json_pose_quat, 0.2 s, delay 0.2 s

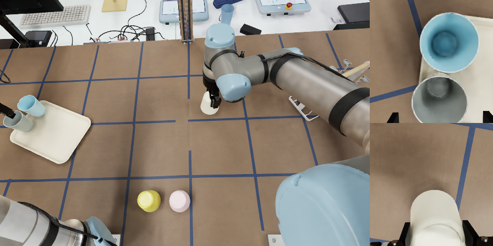R 602 -98 99, 0 0 -100, -98 -17 0, 61. L 553 717 125, 1 0 -100, -26 -97 0, 87. Camera 181 -22 795, 42 4 -91, -2 -100 -5
{"right": {"position": [0.602, -0.098, 0.099], "rotation": [0.000, -0.766, 0.642, -0.001], "gripper": 0.061}, "left": {"position": [0.553, 0.717, 0.125], "rotation": [0.001, -0.991, 0.130, -0.003], "gripper": 0.087}}

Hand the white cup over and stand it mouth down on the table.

{"right": {"position": [0.601, -0.099, 0.077], "rotation": [-0.002, -0.766, 0.643, 0.000], "gripper": 0.021}, "left": {"position": [0.554, 0.715, 0.091], "rotation": [0.000, -0.991, 0.130, -0.002], "gripper": 0.088}}
